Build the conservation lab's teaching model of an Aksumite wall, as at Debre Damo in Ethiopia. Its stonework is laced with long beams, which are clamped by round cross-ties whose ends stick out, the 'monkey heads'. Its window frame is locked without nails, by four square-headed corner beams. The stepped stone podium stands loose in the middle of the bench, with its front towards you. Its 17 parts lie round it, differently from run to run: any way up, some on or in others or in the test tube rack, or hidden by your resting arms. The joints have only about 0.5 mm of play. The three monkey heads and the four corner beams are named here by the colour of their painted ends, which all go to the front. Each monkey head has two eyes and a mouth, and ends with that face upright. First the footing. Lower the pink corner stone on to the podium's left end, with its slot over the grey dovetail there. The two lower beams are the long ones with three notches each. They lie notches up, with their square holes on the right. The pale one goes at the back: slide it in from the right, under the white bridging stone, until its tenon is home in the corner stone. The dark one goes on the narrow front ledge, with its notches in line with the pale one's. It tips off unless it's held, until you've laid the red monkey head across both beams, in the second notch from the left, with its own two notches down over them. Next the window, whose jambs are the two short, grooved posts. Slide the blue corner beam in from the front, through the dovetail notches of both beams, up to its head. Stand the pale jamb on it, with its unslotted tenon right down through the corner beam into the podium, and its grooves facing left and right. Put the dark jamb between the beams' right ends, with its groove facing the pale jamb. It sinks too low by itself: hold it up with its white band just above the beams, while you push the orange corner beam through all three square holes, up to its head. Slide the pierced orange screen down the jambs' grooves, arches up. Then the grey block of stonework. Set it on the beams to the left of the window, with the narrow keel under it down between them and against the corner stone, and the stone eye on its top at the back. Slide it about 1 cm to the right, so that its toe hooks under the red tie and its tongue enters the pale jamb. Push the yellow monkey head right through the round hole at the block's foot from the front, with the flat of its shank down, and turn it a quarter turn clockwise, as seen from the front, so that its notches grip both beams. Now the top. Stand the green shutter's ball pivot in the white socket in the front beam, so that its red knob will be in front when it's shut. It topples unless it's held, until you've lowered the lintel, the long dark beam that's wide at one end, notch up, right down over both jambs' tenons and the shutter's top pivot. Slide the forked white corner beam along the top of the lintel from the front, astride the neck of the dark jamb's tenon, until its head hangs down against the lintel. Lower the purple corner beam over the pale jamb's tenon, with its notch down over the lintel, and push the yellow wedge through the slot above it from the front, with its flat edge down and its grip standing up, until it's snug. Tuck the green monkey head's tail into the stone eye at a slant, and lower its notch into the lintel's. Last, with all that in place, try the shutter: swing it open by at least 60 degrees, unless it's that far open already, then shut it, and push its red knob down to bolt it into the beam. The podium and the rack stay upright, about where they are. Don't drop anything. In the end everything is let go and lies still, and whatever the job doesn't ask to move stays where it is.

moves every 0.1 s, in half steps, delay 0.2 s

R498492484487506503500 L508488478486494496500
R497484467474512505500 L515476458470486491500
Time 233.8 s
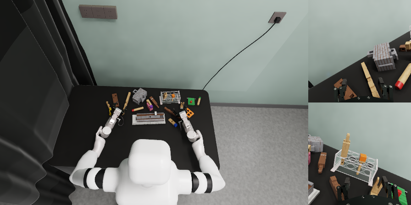C557 R558800436470508595590469531072e600777298 L446802440530512595588535468072e405775301

R491472456473512508500 L524464446469486489500
R493472455473512508500 L524462446469486489500
R494474457472512507500 L521464445466486489500
R493470459472512507500 L522460447469486489500
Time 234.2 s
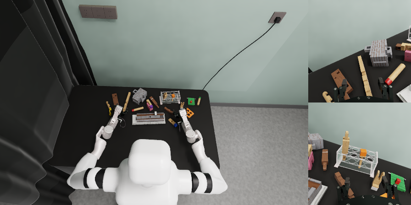C557 R557798429478526594594480527072e602776293 L449798430521533592593521471072e404775296

R492470458472512507500 L525462447470486488500
R492470461473512508500 L524464450470486488500
R493478478485508507500 L516474472483492491500
R495480484488506504500 L515472480487492493500
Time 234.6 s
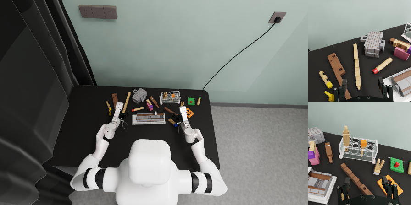C557 R557794421484544589597488523072e601777292 L452793420515552584597510477072e408778295

R498486478485508504500 L510480474481490495500
R495480481487508506500 L517472476485492491500e542516521
R496484485488506504500 L510476484489494493500e500496523
R496484488491504505500e490504513 L502486493
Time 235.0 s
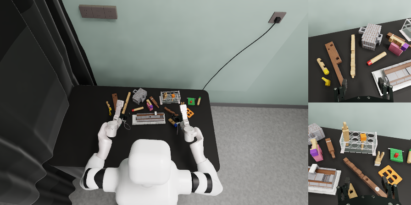C557 R556791416488555583598494518072e596780293 L455789414513563577599501483072e417782297

R499486488492504503500e496500514 L498492501
R501488489493504501500
R499490488491504502500 Le465484507
R496488488491506505500 Le458478508
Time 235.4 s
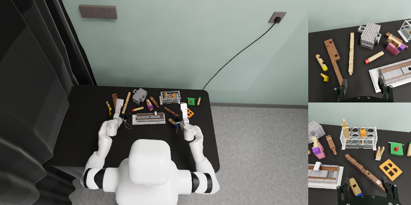C557 R555790413490560579599497515072e593782295 L455788413512565575599499485072e416781300

R497488490492506503500e492502516 L494498502
R496490495e517490515
R503494500 Le474486505
Le472484504
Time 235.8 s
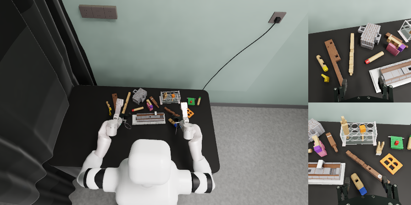C557 R555788411491564576599500511072e589783297 L456787413512564576599500484072e412780301

L496502501
hold
hold
hold
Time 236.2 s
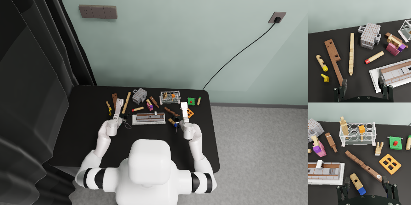C557 R555788411491564576599500512072e591782297 L456788413512564575599500484072e410778301

hold
hold
hold
hold
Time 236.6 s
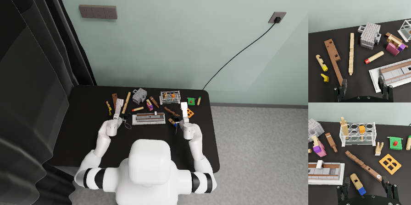C557 R555788411491564576599500512072e591782298 L455788413512565575599500484072e409778301

R476510514501494502464 L488502494504508499500
R450520527504486502464 L476504489510514497500
R439528533504484502475e537472534 L461510483510516500500
R466520519502492499493e535474526 L473510485504510499500e435448472
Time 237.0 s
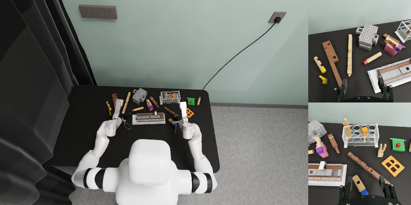C557 R550789414486562577599501516043e593781300 L454787413518561577598498479072e403774299

R469518519503490498500 L473510488506508501500e443446473
R451520528506486501500 L473508485509514498500
R442530533504484502500 L467514480509518498500
R465520520503492500500 L473512488504510502500
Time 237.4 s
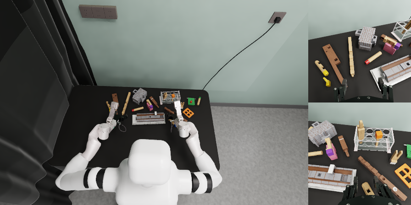C557 R540793419479560578597501525036e597777305 L450788410527555579595497470072e390763292

R465518520503492500500 L473514488504508502500
R448520528504488502500e496488537 L473508485509514498500
R439526533504484502500e491488543 L461516483509516498500
R463518521502490499500 L473514488504508499500
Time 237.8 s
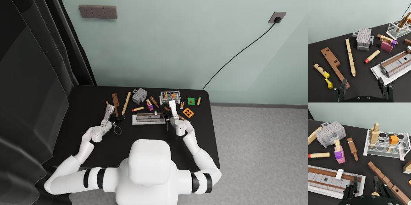C557 R531797424472557577595502532036e596776310 L445788408535550579592498460072e383754286

R463518521503492500500 L473514488504508499500
R449520530506488501500 L474508487509516498500
R444526529504486502500 L465516484507514499500
R463518521503490500500 L476514489504508499500
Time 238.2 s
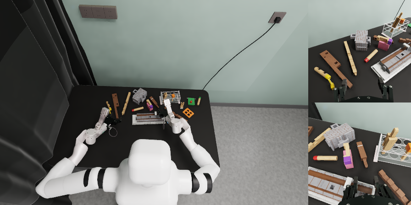C557 R523800428467555577592501539036e595774315 L441789406543545579588498453072e380748282

R471514518502492499500 L488510494
R470514516503494500500 L496504498
R471512515501494502500
R476512511501494502500
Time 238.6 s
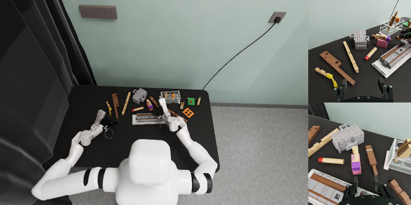C557 R515803433461552576589501546036e591774320 L437791405547542578586499449072e378744280

R481508512
R485510507500496500500
R485508507
R489506509502496499500
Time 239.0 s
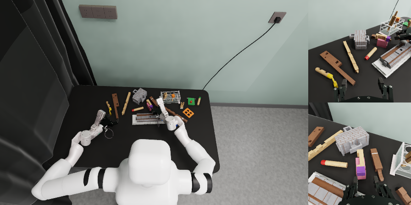C557 R510805435457551574587501549036e589773323 L437791405547542577586499449072e378744280

R485506507
R488506507500498500500
R491504505
hold
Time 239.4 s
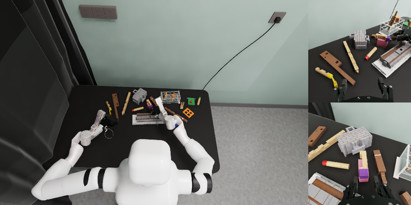C557 R507806436456551574586501551036e587773325 L437791405547542577586499449072e378744280

hold
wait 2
R493508511
R489512519501498502500
R490510516
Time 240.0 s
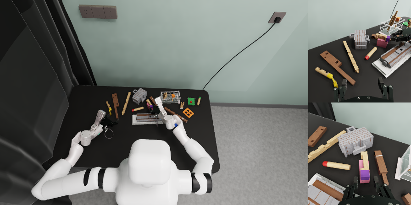C557 R507807437456551574586501551036e586773326 L437791405547542577586499449072e378744280

R493510513
R491508512
R493508511
R496506508
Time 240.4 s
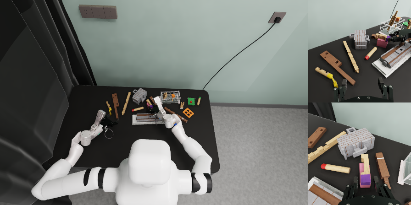C557 R505809440454550574585501552036e584772328 L437791405547542577586499449072e378744280

R496506508
R495506509
R493508511
R495504507500500500464
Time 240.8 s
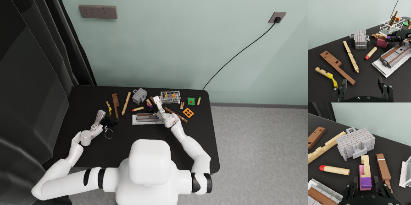C557 R504810442455550574585501552036e582772329 L437791405547542577586499449072e378744280

R498502501500500500464
R500500500500500500477
R500500500500500500479
R500500500500500500479
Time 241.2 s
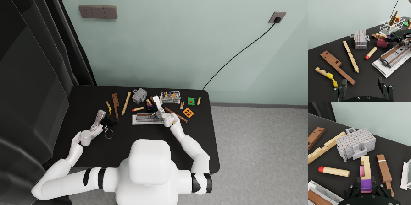C557 R503810443455550574585501552022e581772330 L437791405547542577586499449072e378744280

R500502500500500500479
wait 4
R500480497
R499460493
R482452481502498499490
R466456470
R449474458501496502490
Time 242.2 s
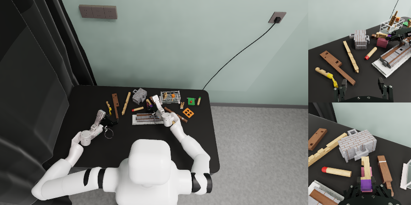C557 R502806441455551573585500552022e581772330 L437791405547542577586499449072e378744280

R440488453
R442498452498496501490
R439504451500494500490
R441510455
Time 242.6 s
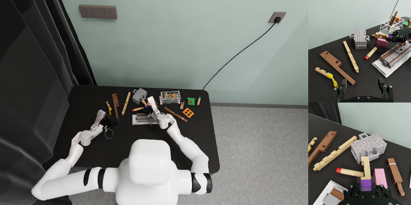C557 R492802433453550573584500554022e579774328 L437791405547542577586499449072e378744280

R440512453500496500490
R439512451498494501490
R442514452
R443514453501496502490
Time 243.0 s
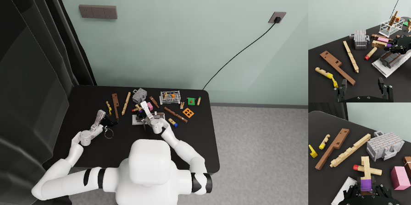C557 R480804424451550571582500557022e573777325 L437791405547542577586499449072e378744280

R442514452501494502490
R442516452
R443514453500496500490
R443520453
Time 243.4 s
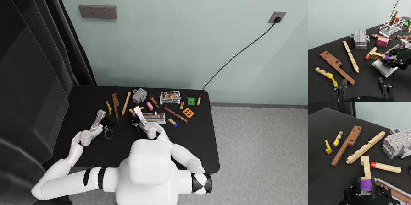C557 R469806415449549571581499559022e568780323 L437791405547542577586499449072e378744280

R445524457500496500490
R448524457
R469516474
R475516479498498501490e493496508
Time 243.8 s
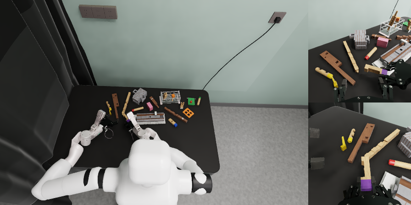C557 R459810407447549569580499561022e563781321 L437791405547542577586499449072e378744280

R478518482e496494511
R479518483500496497490
R482514486
R484508490
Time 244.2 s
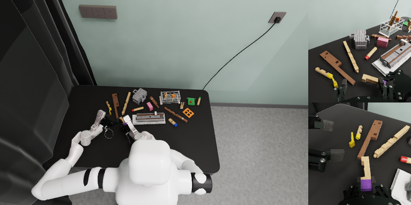C557 R453814402446550568578500562022e560781321 L437791405547542577586499449072e378744280

R488508491
R490508490
R491508492
R490508490e500494510
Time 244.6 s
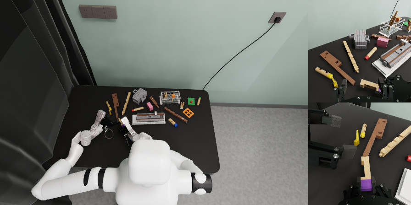C557 R450815400446550568578499562022e558781321 L437791405547542577586499449072e378744280

R491508492e503494513
R496504498
hold
hold
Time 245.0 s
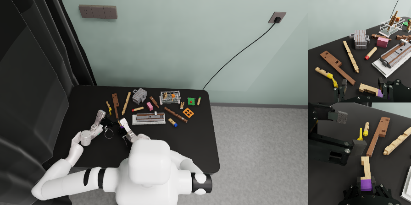C557 R449817399446550568578500563022e558780322 L437791405547542577586499449072e378744280

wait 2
R500514503
R498530501501498502490
R500528500
R503518500
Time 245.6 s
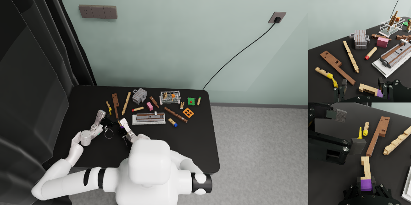C557 R448819399445549568578500563022e558780322 L437791405547542577586499449072e378744280

R503510500
R502510499
R502506499e505496509
R500504497e505494509
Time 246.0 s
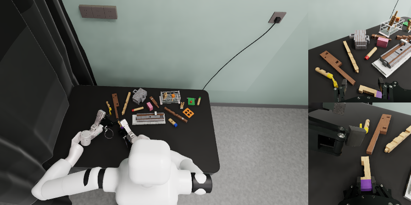C557 R448821400445549568578500563022e558780322 L437791405547542577586499449072e378744280

R501500502502500499515
R503502500500500500515
R503502500500500500513
hold
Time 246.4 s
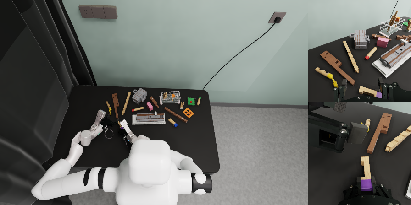C557 R448822399445549568577500563028e558780323 L437791405547542577586499449072e378744280

hold
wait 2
R508492491
R514488482
R514488479
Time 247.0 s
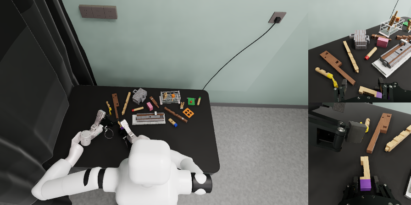C557 R449822399445549568578500563036e559780323 L437791405547542577586499449072e378744280

R507494487
R505496491
R507496489
R509494488
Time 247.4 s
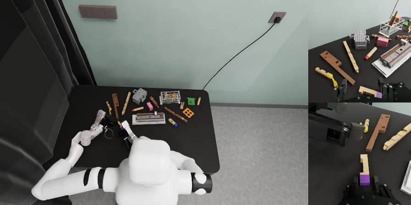C557 R451819396445549568578500563036e562781322 L437791405547542577586499449072e378744280

R509494488e513496507
R509494488e513496507
R505492491
R501494494
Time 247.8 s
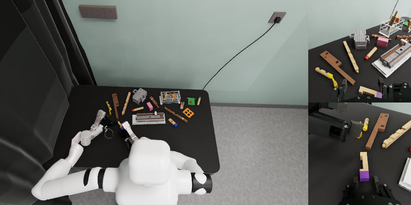C557 R453818394445549568578500563036e564781321 L437791405547542577586499449072e378744280

R499500496
hold
hold
R528494501500502500500 L522508515495506507500
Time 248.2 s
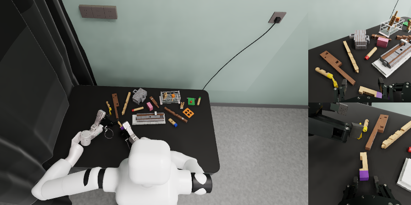C557 R453817394445549568578500563036e566780322 L437791405547542577586499449072e379745281

R558486503 L546516530490510510500
R573484506500504500500 L557510544490512510500
R572482507 L560508544492512509500
R572482504501504502500 L560508547492512509500
R572482507 L560510544492512509500
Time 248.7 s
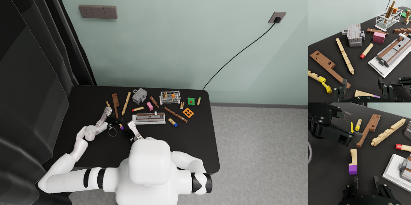C557 R464815394446549569579500562036e575780320 L445796409548552570582502443072e381750290

R571482506501504502500 L562510546490512510500
R573480509 L563510544490514510500
R573482506501504502500 L562508546492514509500
R575482507 L560510544490512510500
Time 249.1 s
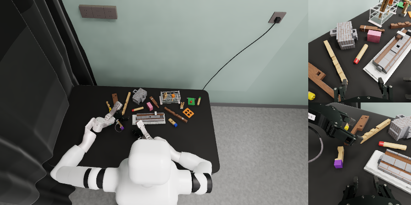C557 R480811395447548570580500560036e588777317 L458800418550562560575503434072e389758306

R572482504503504500500 L562512543490512510500
R572480507 L562512543490512510500
R571482506501504502500 L560514544489512511500
R575480507e549474469 L562512543489514511500
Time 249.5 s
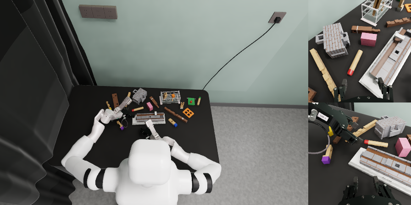C557 R493808396449546572581499558036e599773313 L468804425550569552570504428072e397760320

R573482506500504500500 L562510543490514510500
R573482506 L559512543490512510500
R572482507503504500500 L559514543489512511500
R573480509 L559514543490512513500
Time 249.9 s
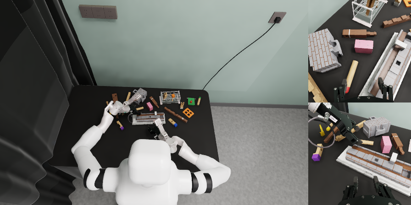C557 R509804397450546573583500556036e610766307 L481808434548578540562502421072e410756338

R572484504501504502500 L559512543490512513500
R573480506 L561514541489512511500
R573482506502504499500 L559512543491512512500
R573482509 L534504527496506508500
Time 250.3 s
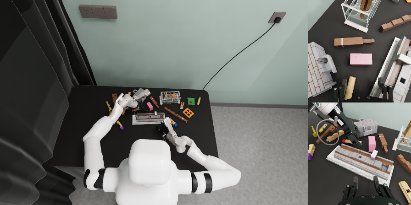C557 R521801398451545575584500554036e618759303 L491812440545584530555500417072e423750349

R572482507502504499500 L511496511
R575482507 L498498504
R573482506501504502500
R573482506 L501496502
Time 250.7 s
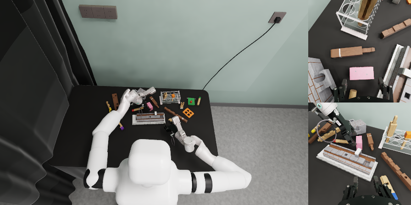C557 R538797400453544577585500552036e626747297 L497813444543587526552500415072e436744355

R568484505502504499500 L504496502
R548490506
R538494503
R535492503
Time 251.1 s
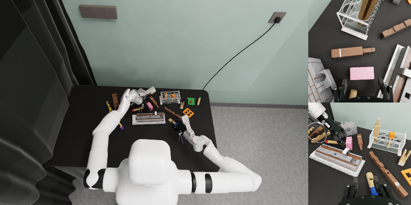C557 R549793400455543578587500550036e630738293 L497813445542587526552500415072e436744355

R538492506502502499500
R529494505
R525496503
R520496502
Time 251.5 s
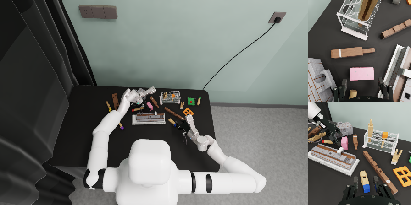C557 R555792401455543579587500550036e632733292 L497813445542587526552500415072e436744355

R518496504500502500500
R517496502
R517496502
R517498502
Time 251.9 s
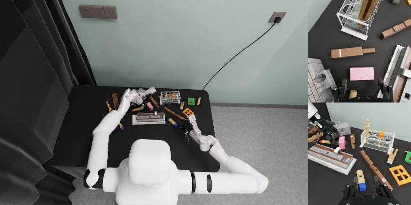C557 R559791401456543579587500549036e632729291 L497813445542587526552500415072e436744355

R510498503
R504498502
hold
hold
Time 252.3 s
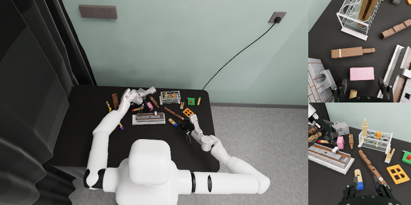C557 R561791401456543579587500549036e633728290 L497813445542587526552500415072e436744355

L505512503
L511520507
L512520506
L509516505
L507514505
